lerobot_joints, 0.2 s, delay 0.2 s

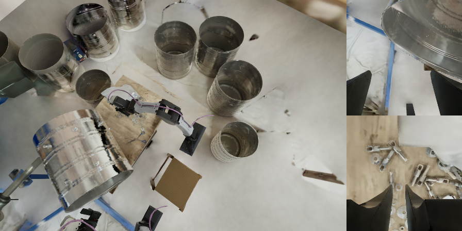R joints 9 118 86 -23 3 5, 489 -240 53, 57 4 -82, 6 -100 -1, 18. L joints 16 58 75 -51 14 10, 275 352 305, 83 -2 -56, -2 -100 0, 87. Camera -9 -16 1324, 14 -27 -95, -88 -48 0
{"right_j1.pos": 8.8, "right_j2.pos": 117.9, "right_j3.pos": 85.6, "right_j4.pos": -22.7, "right_j5.pos": 2.8, "right_j6.pos": 4.5, "right_grip.pos": 21, "left_j1.pos": 15.7, "left_j2.pos": 58.3, "left_j3.pos": 74.7, "left_j4.pos": -51.4, "left_j5.pos": 13.8, "left_j6.pos": 9.6, "left_grip.pos": 100}

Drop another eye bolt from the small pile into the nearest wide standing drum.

{"right_j1.pos": 10.1, "right_j2.pos": 119.0, "right_j3.pos": 86.4, "right_j4.pos": -21.4, "right_j5.pos": 4.0, "right_j6.pos": 5.9, "right_grip.pos": 20, "left_j1.pos": 15.7, "left_j2.pos": 58.3, "left_j3.pos": 74.7, "left_j4.pos": -51.4, "left_j5.pos": 13.8, "left_j6.pos": 9.6, "left_grip.pos": 100}
